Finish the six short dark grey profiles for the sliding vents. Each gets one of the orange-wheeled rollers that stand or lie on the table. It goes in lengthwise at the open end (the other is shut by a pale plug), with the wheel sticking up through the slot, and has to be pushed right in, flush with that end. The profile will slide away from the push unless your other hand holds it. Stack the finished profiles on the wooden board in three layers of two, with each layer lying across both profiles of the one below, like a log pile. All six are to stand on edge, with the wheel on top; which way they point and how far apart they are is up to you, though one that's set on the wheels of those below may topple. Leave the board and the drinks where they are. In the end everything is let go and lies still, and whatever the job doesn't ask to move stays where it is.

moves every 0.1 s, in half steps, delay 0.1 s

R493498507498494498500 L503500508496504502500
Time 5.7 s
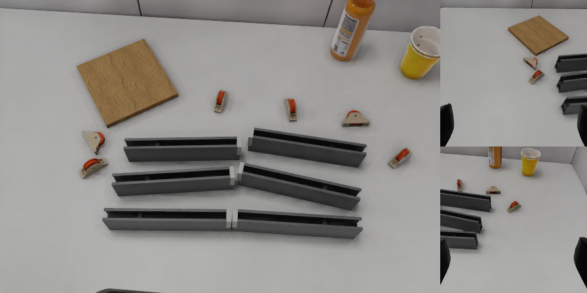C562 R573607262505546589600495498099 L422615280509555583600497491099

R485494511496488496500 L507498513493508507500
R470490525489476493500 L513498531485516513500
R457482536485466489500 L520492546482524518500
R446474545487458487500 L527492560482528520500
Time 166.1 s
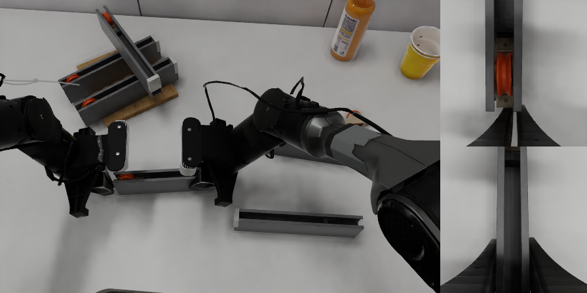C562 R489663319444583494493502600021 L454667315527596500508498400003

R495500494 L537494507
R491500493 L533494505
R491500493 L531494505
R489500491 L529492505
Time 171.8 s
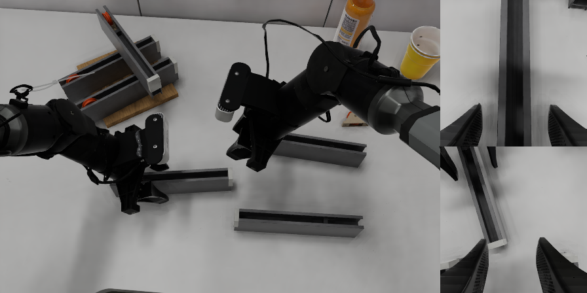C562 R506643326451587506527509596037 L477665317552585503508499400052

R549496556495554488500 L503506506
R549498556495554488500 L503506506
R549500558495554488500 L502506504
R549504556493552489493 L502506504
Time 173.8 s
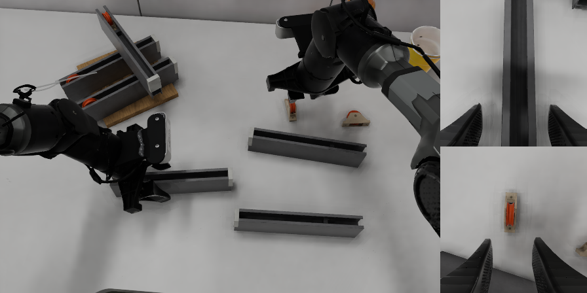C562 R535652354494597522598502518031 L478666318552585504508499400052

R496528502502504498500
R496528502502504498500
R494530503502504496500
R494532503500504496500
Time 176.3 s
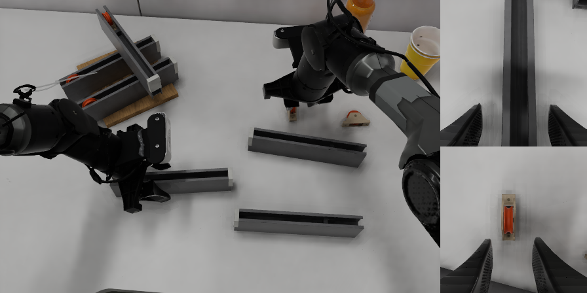C562 R534658355497598522599500514031 L478666318552585504508499400052

hold
hold
R498506500 L500500500500500500460
R496512502 L500502500500500500460
R494522505500502500500 L500500500500500500462
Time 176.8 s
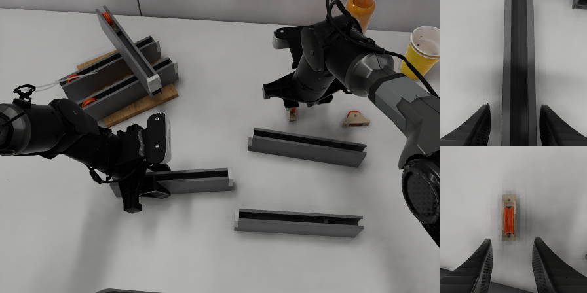C562 R534658355497598522599500514031 L478666318552585504508499400030

R494528505 L500500500500500500480
R494532505 L500484500500500500480
R498534502 L500468500500500500480
R498530500 L500440498
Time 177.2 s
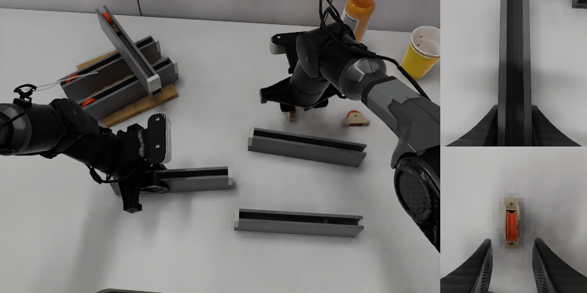C562 R533663355497598522599500513031 L478665318552586504507500400021

R500528500 L502416498
R500520500 L506414497
R500516502 L504410496
R500512502 L503408494
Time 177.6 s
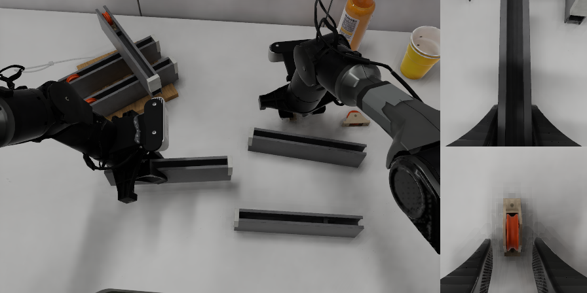C562 R533667355497598522599500513031 L478655319551586504507501400021

R500508502 L501412494
R500506500 L502410496
L502406496
L502412496
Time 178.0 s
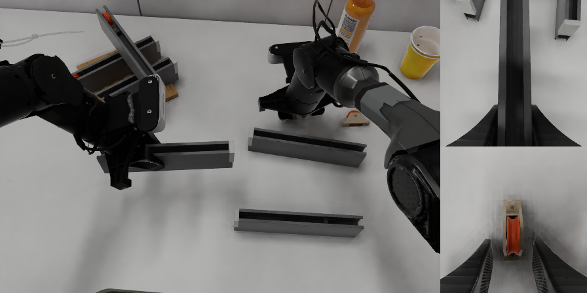C562 R533668355497598522599500513031 L478643319551586504507500400021

L498414500498490498490
L494418505498484498490
L487440515498470498490
L482460524500460498490
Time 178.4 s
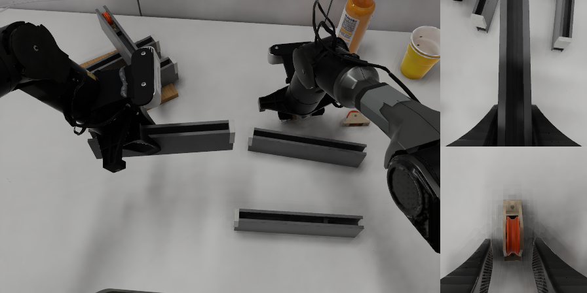C562 R533668355497598522599500513031 L477631320551586505511499401021

L477476532500452498490
L474482541502446498490
L474486543504444496490
L472488543504444496490
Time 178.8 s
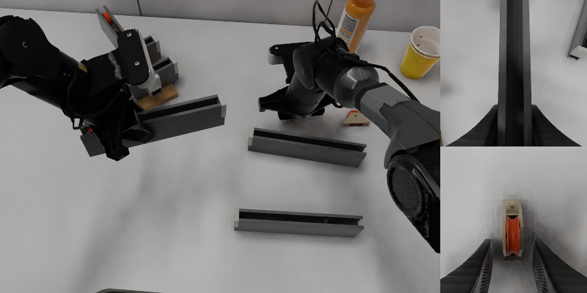C562 R533669355497598522599500513031 L475629324547587515533498406021

L472488543504444496490
L470486545504444498490
L470484545506444497490
L472484545506444497490
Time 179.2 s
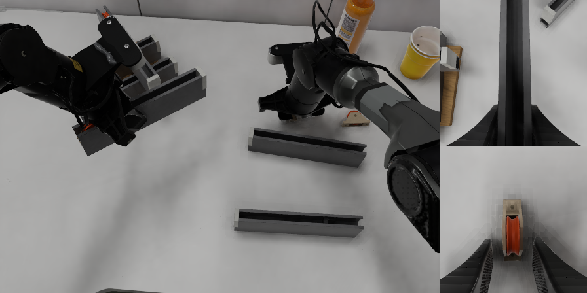C562 R533669355497598522599500513031 L470630330540588528559499419021

L474482545506444495490
L474482545506446495490
L476482546508446495490
L476482548508446497490
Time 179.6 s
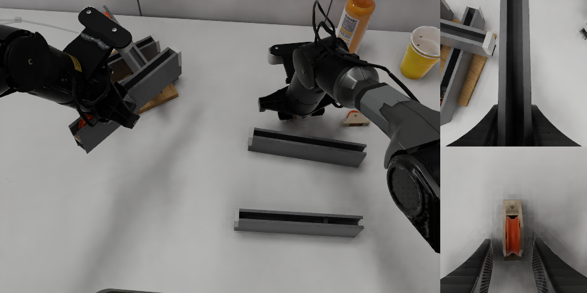C562 R533669355497598522599500513031 L465630336528588538580500440021

L478482550508446497490
L476482550508446495490
L476482548508446495490
L474484545506446497490
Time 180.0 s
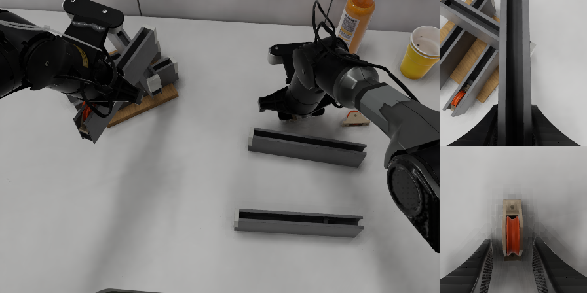C562 R533669355497598522599500513031 L461630343515588546594502465021

L474484543506446497490
L474486541506448497490
L472486541506448497490
L472486541504448500490
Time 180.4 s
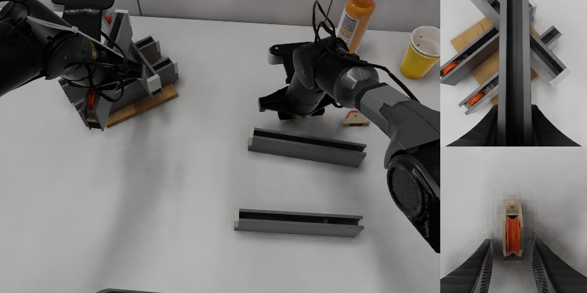C562 R533669355497598522599500513031 L457630349501587549600503493021

L472484541504446500490
L471484539504446500490
L471484537506446499490
L469486537506448499490
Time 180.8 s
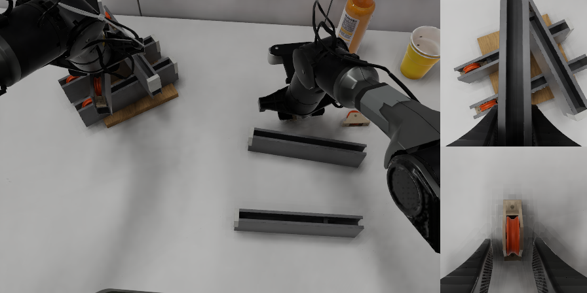C562 R533669355497598522599500513031 L453630355486587547598504521021

L469486537504448500490
L467486537504448500490
L470496529504456500490
L472508521504466502490
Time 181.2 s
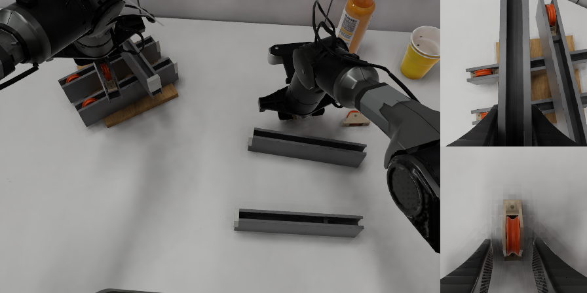C562 R533669355497598522599500513031 L450630361474587542589505546021

L477522512504478502490
L483530510504488502490
L487534507504494500490
L489536507506496499490
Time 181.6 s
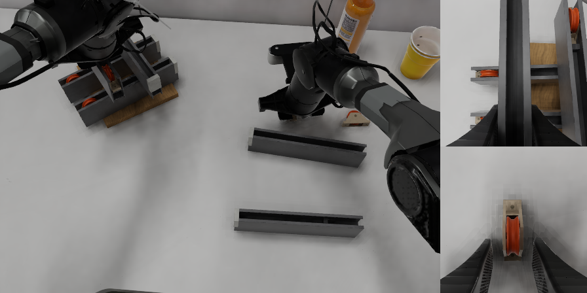C562 R533669355497598522599500513031 L448636362468587538583506555021

L491526507506498499490
L491518507506498499490
L493512509506498499490
L493510509506498499490
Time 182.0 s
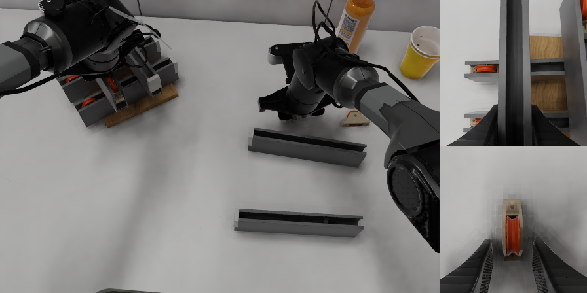C562 R533669355497598522599500513031 L448642362468587538583506555021

L491510507506498499490
L491508507
L491506507
L491506507
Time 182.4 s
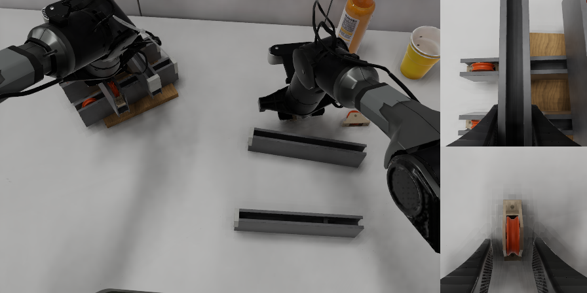C562 R533669355497598522599500513031 L448645362469587539583505555021

L491504507
L491498507
L491494507
L491492507
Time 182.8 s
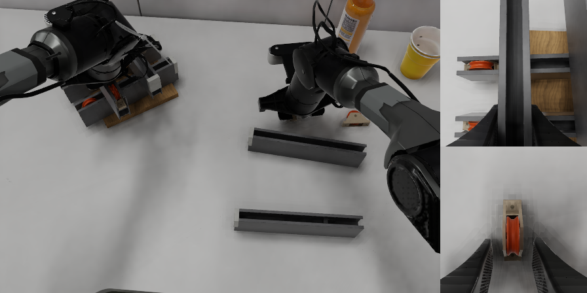C562 R533669355497598522599500513031 L448647362469587539583505555021

L491490507
L490492505
L492490505
L493490507
L491490507
L491490507
L491490507
L493490507
L493490507
L492490505
L494490505
L494492505
L494492505
L494490505
L494490505
L494492505
L494492505
L494492505
L494492505
L494490505
L496492502
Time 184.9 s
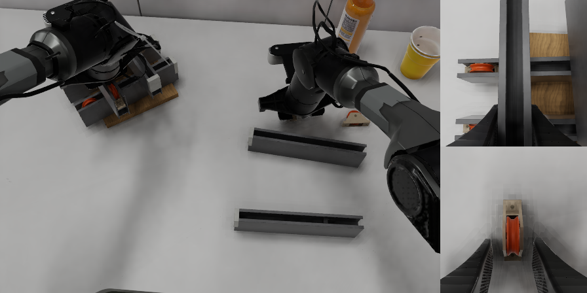C562 R533669355497598522599500513031 L447647362468586539583505556021

L498492500
L498492500
L498494500
L498496502
L498498502
L500504502
L500508500
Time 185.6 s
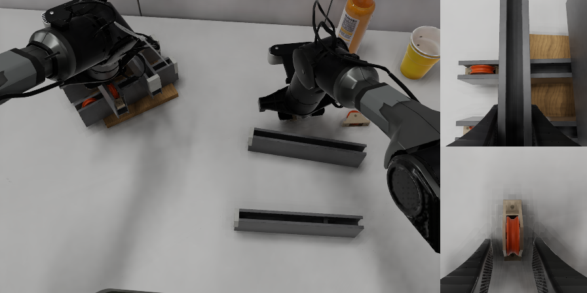C562 R533669355497598522599500513031 L447647363468586540583504556021

L498508500
L498512500
L498514500
L500516500
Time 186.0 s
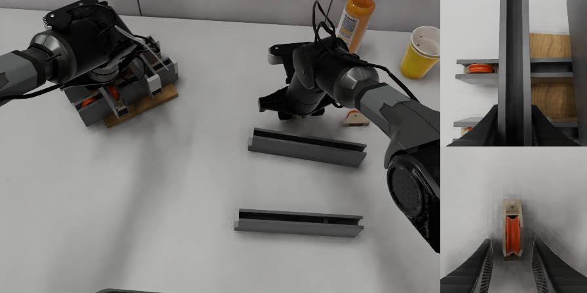C562 R533669355497598522599500513031 L447648363469586540583504556021

L498518500
L498518500
L498520498
L500522498
